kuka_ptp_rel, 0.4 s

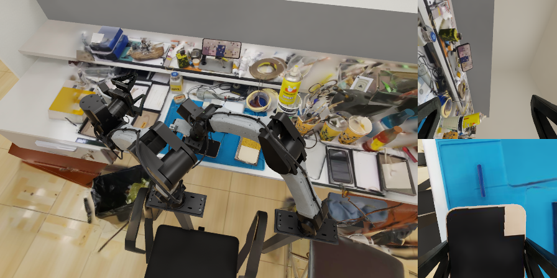R joints 62 128 101 -43 -3 -21, 231 227 55, 11 33 -94, 99 -12 8, 76. L joints 62 74 36 37 78 -90, 279 410 281, 96 -27 0, 0 1 100, 97. Camera -216 69 838, 52 10 -85, 19 -98 0

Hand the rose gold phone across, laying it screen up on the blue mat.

R: PTP_REL {A1 0.00, A2 2.17, A3 -1.10, A4 3.25, A5 -0.34, A6 0.28}
R: GRIP(59.6)
L: GRIP(98.2)
